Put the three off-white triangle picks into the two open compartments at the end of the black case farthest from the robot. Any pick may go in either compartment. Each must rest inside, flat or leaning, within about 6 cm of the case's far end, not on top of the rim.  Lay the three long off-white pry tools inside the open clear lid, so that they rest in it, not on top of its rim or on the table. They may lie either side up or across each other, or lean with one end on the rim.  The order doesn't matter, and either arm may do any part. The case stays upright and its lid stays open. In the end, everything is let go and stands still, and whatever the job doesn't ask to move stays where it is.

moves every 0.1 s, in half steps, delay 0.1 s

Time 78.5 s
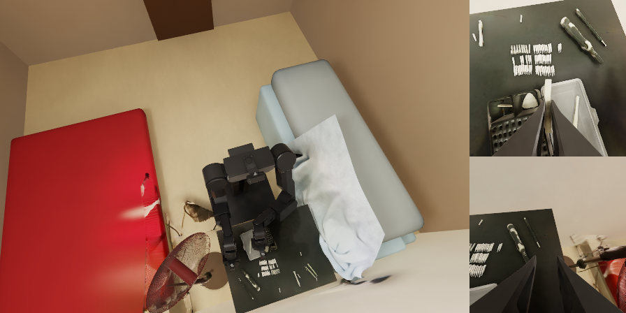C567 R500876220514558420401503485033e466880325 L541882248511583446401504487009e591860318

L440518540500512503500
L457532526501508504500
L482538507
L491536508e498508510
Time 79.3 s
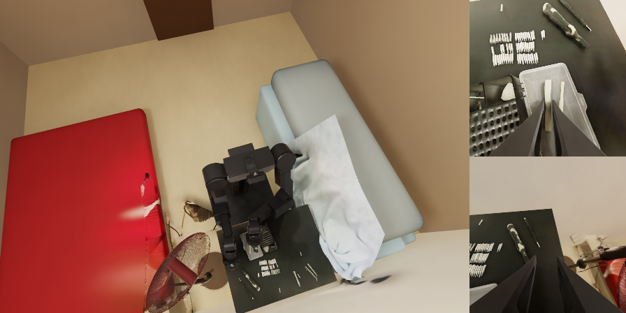C567 R500876220514558420401503485033e466880325 L533888254506582443400502493016e588864321

hold
hold
hold
hold
hold
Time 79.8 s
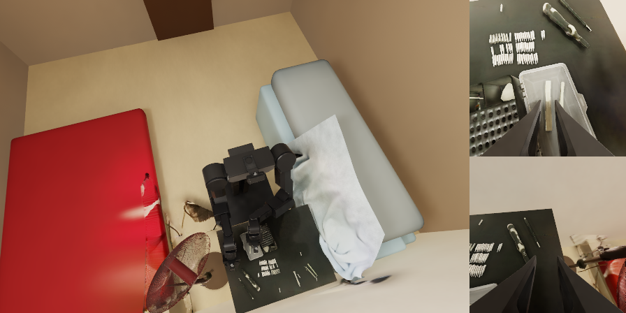C567 R500876220514558420401503485033e466880325 L533888254506582443400502493020e588864321

L499492498
L499484498
L502460496500500500504
L504440492498502501504
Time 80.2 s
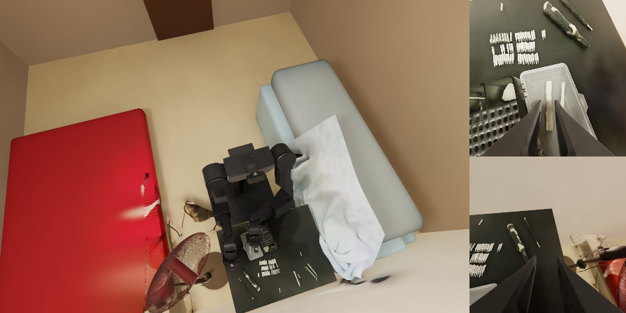C567 R500876220514558420401503485033e466880325 L533888254507583445400503493021e589862320

L518422475494502502500
L533416464493502501500e542444454
L531446474e534460469
L515470487494500500500
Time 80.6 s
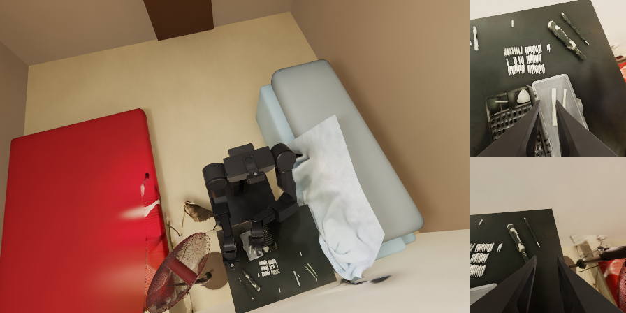C567 R500876220514558420401503485033e466880325 L538876249507583444400503493023e593856314

L493502511
L490506513
L491502511
L489502509
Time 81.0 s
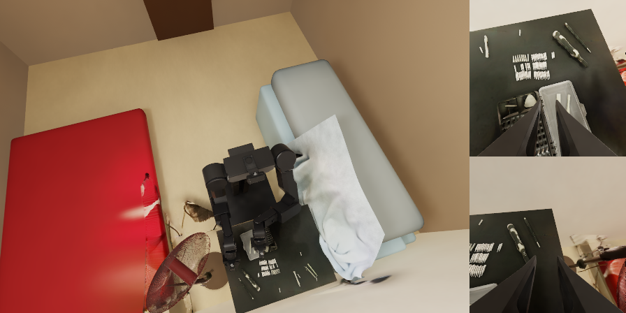C567 R500876220514558420401503485033e466880325 L539874247508582443400504492023e595853312

L494502508
L497502505
hold
hold
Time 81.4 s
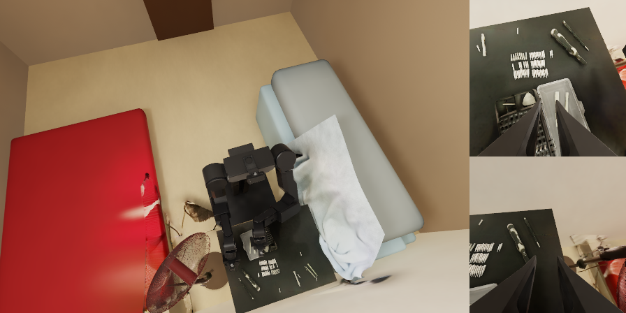C567 R500876220514558420401503485033e466880325 L539874249506582444400503493023e595854312

hold
L508498488499498498500e502498499
L535494458498492494500e502496496
L574490417495484488500e504490492
L618490382496474485500e504486486
L648490368500468487500e502480480
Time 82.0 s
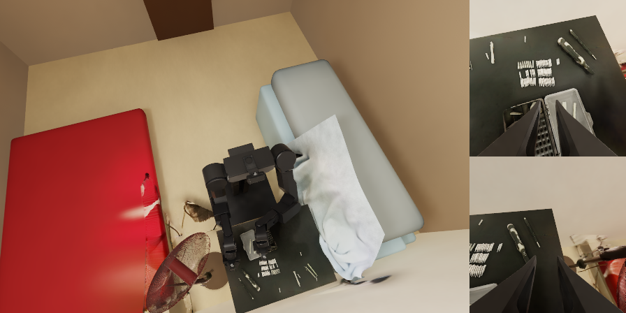C567 R500876220514558420401503485033e466880325 L546873240512580442401507489023e595854312

L669498371504466492500e502476477
L676518389510468497500e500478479
L672544415517472504500e499480480
L650562442520478512500e496482483
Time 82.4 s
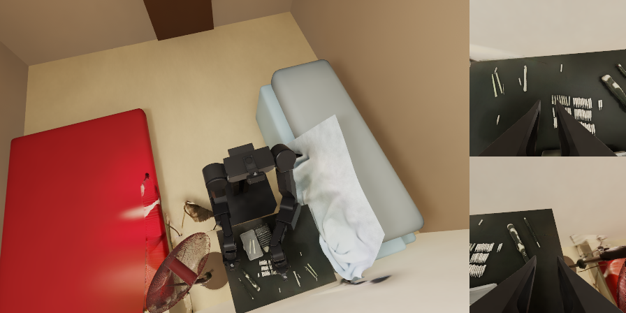C567 R500876220514558420401503485033e466880325 L576873217526579445405513473023e596851310

L618572463520484517500e494484484
L581572479517488520500e491486484
L549562490513492518500e493488485
L522540495509496514500e494490490
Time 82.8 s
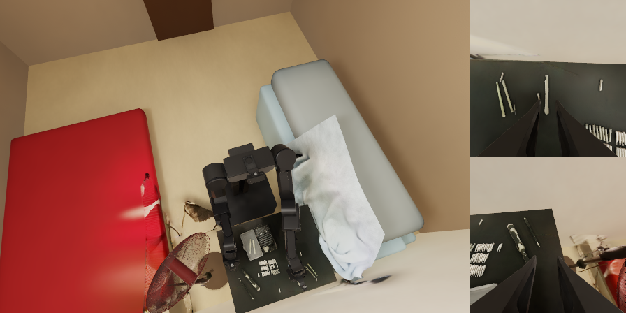C567 R500876220514558420401503485033e466880325 L598885210523587455406507466023e595849308

L505516496505498506500e495492491
L496498493
L494490490
L496490493
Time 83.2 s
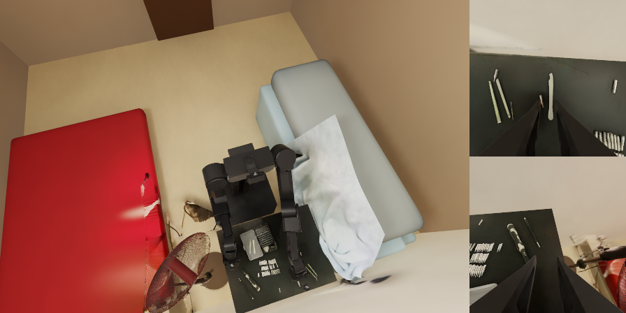C567 R500876220514558420401503485033e466880325 L600889210520589459406504465023e595849307

L499492493
L498494494
L497498497
hold
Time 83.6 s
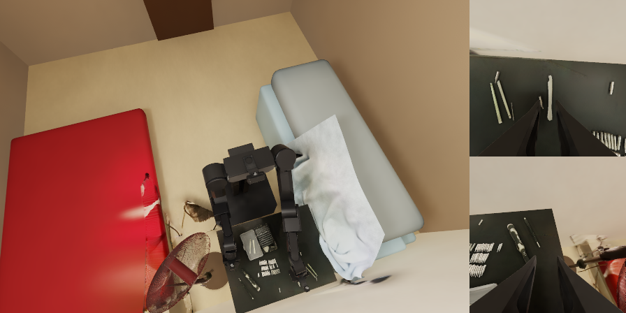C567 R500876220514558420401503485033e466880325 L599888209520589458406504465023e595848307

hold
hold
L500508500
L500514500
L500520503
